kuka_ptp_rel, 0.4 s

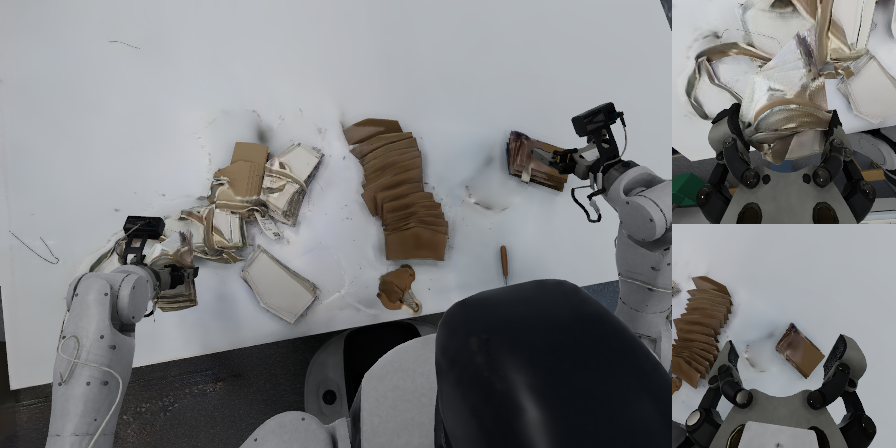R joints -78 -51 112 -124 -38 -5 77, 461 -354 217, 79 20 -57, 26 -97 1, 121. L joints 23 10 -20 -109 -3 -4 -61, 342 483 124, 26 -6 -96, -21 -98 0, 102. Camera 199 152 1072, 19 -3 -98, -17 -99 0

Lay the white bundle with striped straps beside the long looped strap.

L: PTP_REL {A1 0.69, A2 9.23, A3 4.03, A4 -1.49, A5 -1.49, A6 -4.56, A7 4.84}
L: GRIP(62.4)
